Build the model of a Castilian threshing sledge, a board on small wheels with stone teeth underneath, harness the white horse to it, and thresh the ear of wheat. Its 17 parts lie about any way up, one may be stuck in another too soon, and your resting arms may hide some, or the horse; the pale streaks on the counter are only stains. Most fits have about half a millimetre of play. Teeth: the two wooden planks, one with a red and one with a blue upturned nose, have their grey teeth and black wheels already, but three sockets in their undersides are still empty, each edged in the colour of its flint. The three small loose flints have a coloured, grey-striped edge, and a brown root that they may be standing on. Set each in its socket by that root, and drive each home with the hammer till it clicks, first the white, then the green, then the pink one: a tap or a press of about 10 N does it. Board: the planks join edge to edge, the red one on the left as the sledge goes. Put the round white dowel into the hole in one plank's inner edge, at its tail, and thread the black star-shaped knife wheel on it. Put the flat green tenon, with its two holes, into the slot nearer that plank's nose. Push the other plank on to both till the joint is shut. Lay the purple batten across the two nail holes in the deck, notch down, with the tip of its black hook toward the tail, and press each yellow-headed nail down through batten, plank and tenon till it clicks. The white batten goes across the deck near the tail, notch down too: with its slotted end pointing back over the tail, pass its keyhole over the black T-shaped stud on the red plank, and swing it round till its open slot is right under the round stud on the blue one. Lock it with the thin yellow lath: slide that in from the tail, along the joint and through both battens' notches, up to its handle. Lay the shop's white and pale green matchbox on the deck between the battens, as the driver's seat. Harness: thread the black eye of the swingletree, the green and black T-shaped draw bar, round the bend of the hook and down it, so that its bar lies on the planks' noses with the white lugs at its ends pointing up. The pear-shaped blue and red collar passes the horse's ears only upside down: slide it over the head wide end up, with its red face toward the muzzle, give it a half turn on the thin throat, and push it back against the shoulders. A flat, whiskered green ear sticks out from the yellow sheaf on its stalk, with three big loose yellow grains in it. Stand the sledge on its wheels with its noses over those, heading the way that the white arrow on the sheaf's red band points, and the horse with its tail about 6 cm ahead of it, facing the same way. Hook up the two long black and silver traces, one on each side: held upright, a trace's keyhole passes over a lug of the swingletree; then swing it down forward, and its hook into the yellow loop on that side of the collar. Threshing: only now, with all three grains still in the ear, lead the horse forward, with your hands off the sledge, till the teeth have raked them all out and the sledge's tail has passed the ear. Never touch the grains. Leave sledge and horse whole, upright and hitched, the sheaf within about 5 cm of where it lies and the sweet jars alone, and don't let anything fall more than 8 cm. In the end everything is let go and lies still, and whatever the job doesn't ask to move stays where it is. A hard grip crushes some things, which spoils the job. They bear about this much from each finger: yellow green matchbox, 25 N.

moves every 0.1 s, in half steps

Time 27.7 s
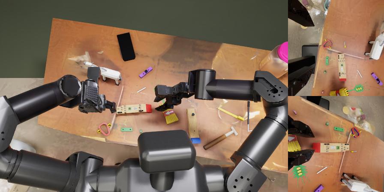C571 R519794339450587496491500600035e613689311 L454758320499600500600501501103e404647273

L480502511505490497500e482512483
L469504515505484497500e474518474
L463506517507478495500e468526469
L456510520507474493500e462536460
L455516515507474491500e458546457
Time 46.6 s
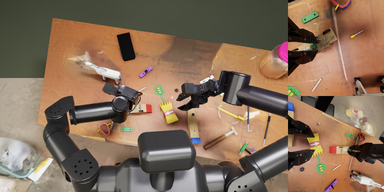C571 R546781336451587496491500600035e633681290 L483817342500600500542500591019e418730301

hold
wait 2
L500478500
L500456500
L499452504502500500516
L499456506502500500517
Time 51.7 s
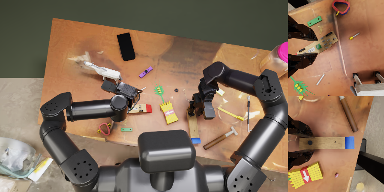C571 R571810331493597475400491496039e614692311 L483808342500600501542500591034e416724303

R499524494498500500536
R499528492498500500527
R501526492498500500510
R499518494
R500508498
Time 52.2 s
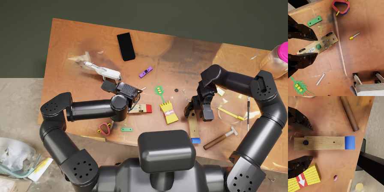C571 R571816329493596473400491496070e612695312 L483808342500600501542500591034e416724303

hold
R500508500
R498516498
R499518496
R501512496500500502500
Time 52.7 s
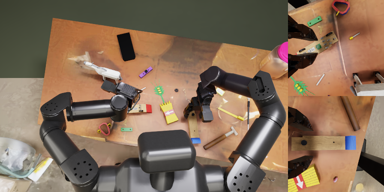C571 R571818328492596474401491495070e612697312 L483808342500600501542500591034e416724303

R500512498
R500512498
R501512496
R500512498
R500510498
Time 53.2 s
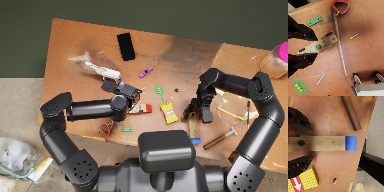C571 R571821328492596473401490495070e611698312 L483808342500600501542500591034e416724303

R498506498
R498506500
R498508500
R500508500
R500508500
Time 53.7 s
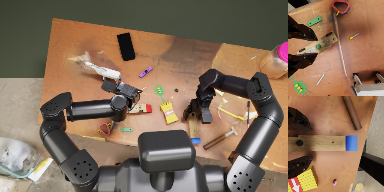C571 R571823327492596473401490495070e611700312 L483808342500600501542500591034e416724303

R500508500
R500506500
R500506500
R500508502
R500508500
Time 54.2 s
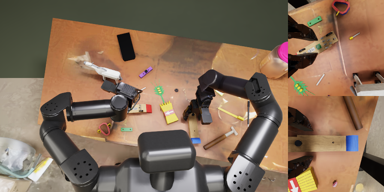C571 R571825327492596473401490495070e610701312 L483808342500600501542500591034e416724303

R500508500
R500508500
R500506500
R500502502500500500460
R500500502500498500460
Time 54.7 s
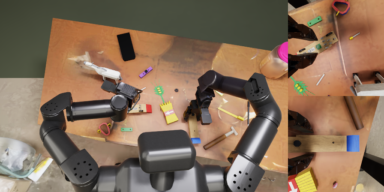C571 R571826327492596473401490495062e610701312 L483808342500600501542500591034e416724303

R500500500500498500460
R500500500500500500460
R500500500500500500460
R500500500500500500460
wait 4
R500470500
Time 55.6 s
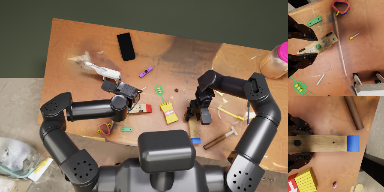C571 R571826327492596473401490495046e610701313 L483808342500600501542500591034e416724303

R500438500
R499420504
R501420506
R501450504
R499482504
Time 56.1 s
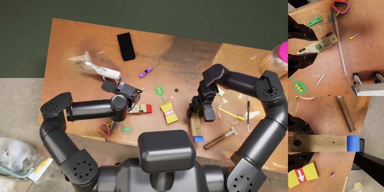C571 R570810327492596473401490494046e615692310 L483808342500600501542500591034e416724303

hold
hold
hold
R478498497497504508490e502508500
R420496494491512529490e500528500
R350486491485524556490e500556498
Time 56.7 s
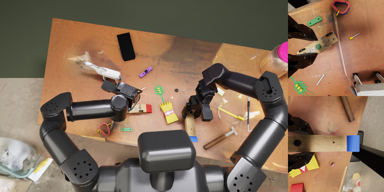C571 R558809326476592470403475501046e615696309 L483808342500600501542500591034e416724303

R308462496478536574490e501578492
R304432514475544583490e502590484
R330408540477550585490e501590478
R379402562480550578490e504582472
R431416564482542562490e502566474
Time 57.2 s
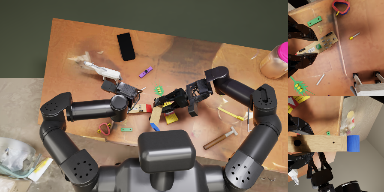C571 R516788335413545481451423542046e615714305 L483808342500600501542500591034e416724303

R471446546488528539490e501542482
R493482517496512514490e502518490
R500496502
hold
hold
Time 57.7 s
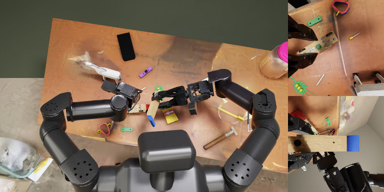C571 R514783339407534487464420548046e616719303 L483808342500600501542500591034e415724302

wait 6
L507492495506500487500
L514484490514498476500
L509484479514496472500
L510486473513498470500
L510484475513498472500
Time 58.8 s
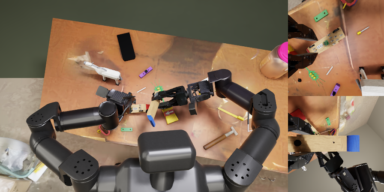C571 R514783339407534487464420548046e616719303 L488802340523596514539478589034e405725291

L508486477513498472500
L510486477513498472500e456514418
L504488476513496472500e458510417
L509492471513498472500
L507492471512498474500
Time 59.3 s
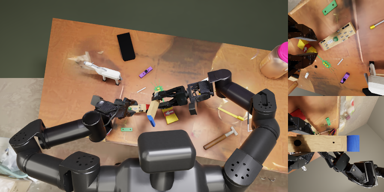C571 R514783339407534487464420548046e616719303 L492796337548583528529455584034e394725273

L506488477512498474500
L506488477512498474500
L505490479514496474500e476478444
L506490477512498474500e481480451
L506494473510498473500
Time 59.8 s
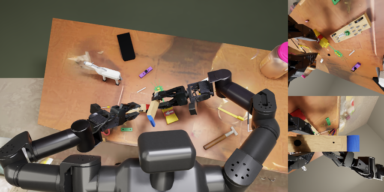C571 R514783339407534487464420548046e616719303 L497790333567562540513436576034e388719261

L502496476512496474500
L506494477514498474500
L506496477512498474500
L505496479512498474500
L507496479514498476500
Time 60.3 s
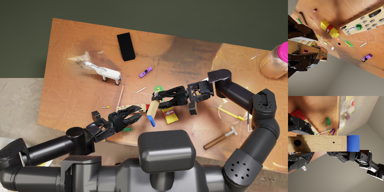C571 R514783339407534487464420548046e616719303 L499784329579535549493424565034e386717256

L509494479514498474500
L514490478513500472500
L511492479512500474500
L513490482514498474500
L515490480514498472500
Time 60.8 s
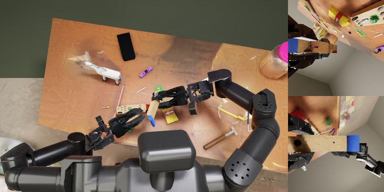C571 R514783339407534487464420548046e616719303 L502778326584506553472419552034e388723255

L515490480514498472500
L510500487508498485500
L505506493
L500504498
L500504498
L500504498
L500504498
L500504498
L500504498
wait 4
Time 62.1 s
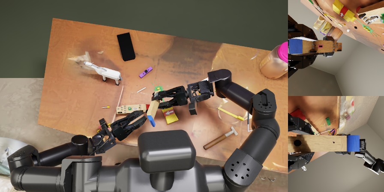C571 R514783339407534487464420548046e616719303 L504777323584495554464420548034e391729255

hold
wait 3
L517500511500502500528
L529500521500502500528
L525494520500500498522
L510494512500498498509
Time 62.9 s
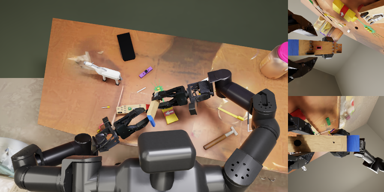C571 R514783339407534487464420548046e616719303 L508778325584495554465420549061e393732256

L503496507
L509496509
L518494513
L520492515
L516492515
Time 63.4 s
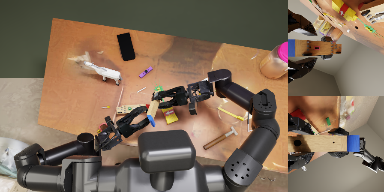C571 R514783339407534487464420548046e616719303 L511778327584496554464420549062e394734257

L514492514
L512494514
L512494514
L512494514
L508494511
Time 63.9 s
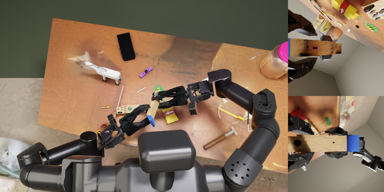C571 R514783339407534487464420548046e616719303 L514778329584495554464420549062e396736258

L503496509
L501496506
L499496504
L499496504
L499496504
L499494504
L499494504
L499496504
L499494504
L499494504
L499496504
L499494504
L499494504
L499496504
L501494504
L499494504
L499496504
L499494504
L499494504
L499494504
L499494504
L499494504
L502496502
hold
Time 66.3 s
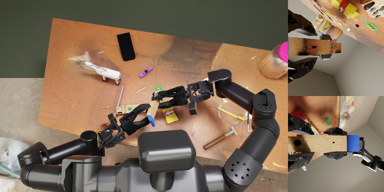C571 R514783339407534487464420548046e616719303 L514777330584495554464420548062e396737258

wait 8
L498500500
L498500500502502500460
L498500500502502500460
L498502502500500500460
L498502502500500500460
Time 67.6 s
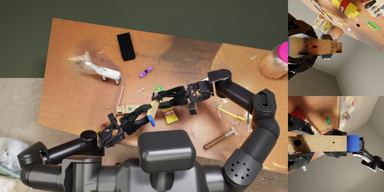C571 R514783339407534487464420548046e616719303 L515777330585494553464420548046e396736258

L498502502500500500460
L498502502500500500460
hold
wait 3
R500500500500500500514
R500500500500500500512
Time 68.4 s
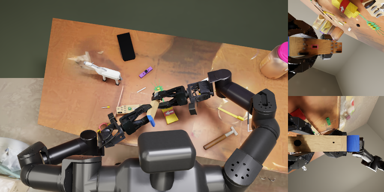C571 R514783340407534488464420548046e616719303 L515777330585494553464420548046e396736259

R500500500500500500510
hold
hold
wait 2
R510496502
R520494503
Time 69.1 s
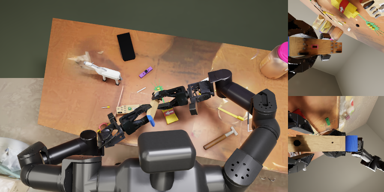C571 R515783339407534487464420548056e616719303 L514777330585495553465420548046e396736259

R523492508
R521492507
R519492507
R517494507
R513496506
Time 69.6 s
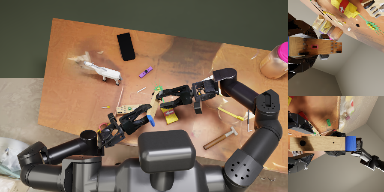C571 R520781340407534487464420548056e618718302 L514777330585495553464420548046e396736259

R514496504
R514496504
R513496506
R512496504
R510496504
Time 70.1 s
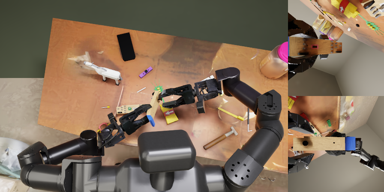C571 R523780340407534487464420548056e619717302 L514777330585495553464420548046e396736259

R510498504
R508498503
R509498505
R510496504
R510496504
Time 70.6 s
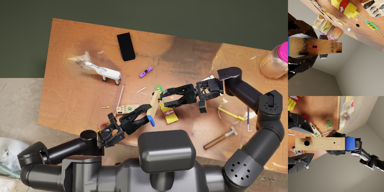C571 R525779341407534487464420548056e619717301 L514777330585495553464420548046e396736259

R508496503
R508498503
R508498503
R510498504
R510496504
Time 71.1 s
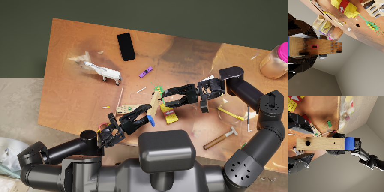C571 R526779341407534487464420548056e620716301 L514777330585495553464420548046e396736259

R507498505
R503500505
hold
hold
hold
R514494500e502492502
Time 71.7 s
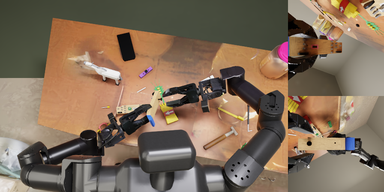C571 R527778341407534487464420548056e621715301 L514777330585494553464420548046e396736259

R555478498502496500500e512470502
R604462498e523446497
R630450500e534432489
R624446495501504496500e535434481
R585460499501506496500e525454484
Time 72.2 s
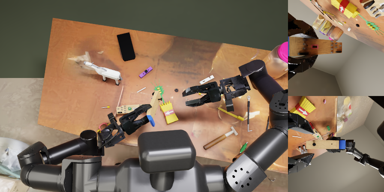C571 R550768339407533486465420548056e625705300 L514777330585494553464420548046e396736259

R538482502e511478492
R508496499
hold
hold
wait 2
L512508498502506512490
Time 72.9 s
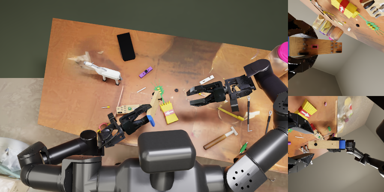C571 R554766339407534488464420548056e627702299 L515778330585496552466419549046e396736259

L525514496504514525490
L529510496508518530490
L529510498508516530490
L529510498508516528490
L531510497510518528490
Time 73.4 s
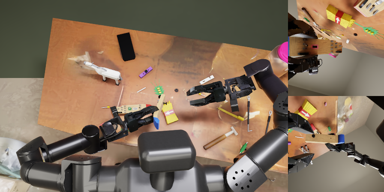C571 R554766339407534488464420548056e627702298 L522783328590518539497412547046e396735263

L533508499512516528490
L533506499512516526490
L533508495512518526490
L533510499512516526490
L535508499514516526490
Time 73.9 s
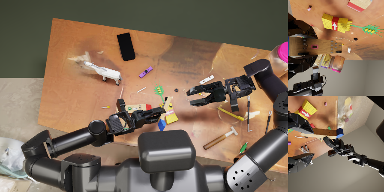C571 R554766339407534488464420548056e627702298 L529788327588539529528411536046e400737269

L535508497514518526490
L535506497516518525490
L535506499517516523490
L537508498517516523490
L535510497519518523490
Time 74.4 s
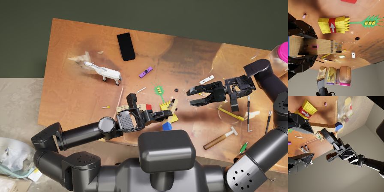C571 R554766339407534488464420548056e627702298 L537792325580556522553417518046e407741277

L535510497519518523490
L533512499518516525490
L535512497519518523490
L535512497521518521490
L535512499521516521490
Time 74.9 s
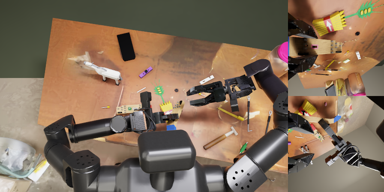C571 R554766339407534488464420548056e627702298 L544797324569569522571430495046e416744286

L535512497521518521490
L535512497523518520490
L533514499523518520490
L533514495523518520490
L533514499525516520490
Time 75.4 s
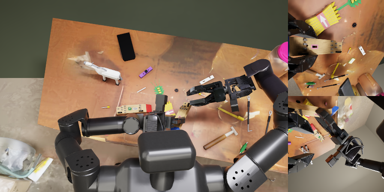C571 R554766339407534488464420548056e627702298 L551801323559576527580448470046e428745294

L535514497526518518490
L535514495524518518490e549492534
L533514497526516518490
L533512499528518516490
L533514497528518516490
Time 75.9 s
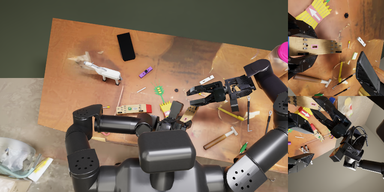C571 R554766339407534488464420548056e627702298 L559805322552577537580471448046e440745301

L531516499528516514490
L521508497515510508490
L517508497513510508490
L517508505519510509490
L518510499519510509490
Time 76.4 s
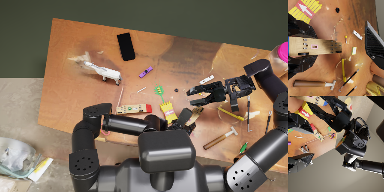C571 R554766339407534488464420548056e627702298 L564807322550575543577486437046e447744303

L510506500509506505490
L508506501508504503490
L509506505512506504490
L512508500513508506490
L514506500513506506490
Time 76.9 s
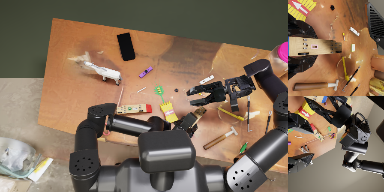C571 R554766339407534488464420548056e627702298 L567809321549573548573495432046e452744304

L512504500512506504490
L506504501508504503490
L501502504e501508494
L501500506e499508494
hold
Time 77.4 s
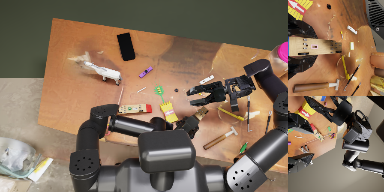C571 R554766339407534488464420548056e627702298 L569809321549571550571501429046e454745303

hold
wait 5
L500518500
L500532500
L499530494
L501524494
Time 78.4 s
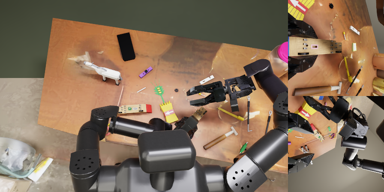C571 R554766339407534488464420548056e627702298 L568814322549571551571501430046e454747302

L503522496
L501522496
L501518494e499516484
L503514496e499516484
L501514496
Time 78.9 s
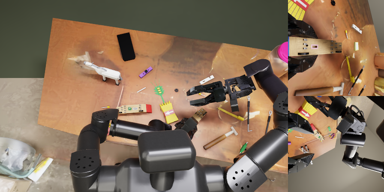C571 R554766339407534488464420548056e627702298 L569818321549571550571501430046e455750299

L498512498
L500510498
L500512498
L500508498
L501502496
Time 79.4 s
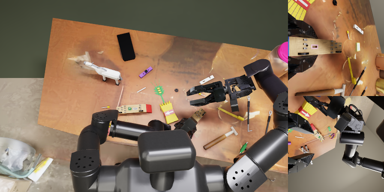C571 R554766339407534488464420548056e627702298 L568821322549571551571501430046e455750298

L501502496
L501502496
L501502496
L501502496
L501502496
hold
L500502498498500500514
L500500498498500500509
L500500500500500500507
hold
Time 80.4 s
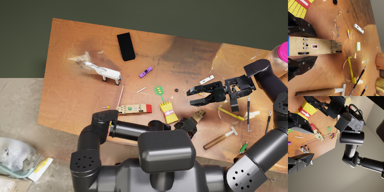C571 R554766339407534488464420548056e627702298 L569821321549571550571500430054e454750298

hold
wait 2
L491480493
L484462485
L489450492
L495446503
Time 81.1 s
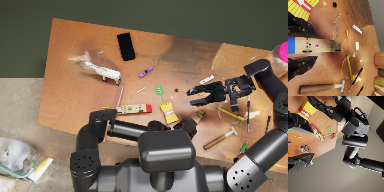C571 R554766339407534488464420548056e627702298 L567814318549572550571500430054e452749299

L501464508
L499486508
L497498504
L497498504
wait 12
L500500502e498500500
L495500509502502498500e491496503
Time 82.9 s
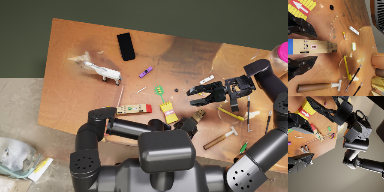C571 R554766339407534488464420548056e627702298 L567811320550571550571500429054e451747301

L489500517502506498500e481492507
L482502527504510499500e470486510
L476498537509512497500e462480510
L467496545509514497500e453474513
L458498546508516499500e446470512
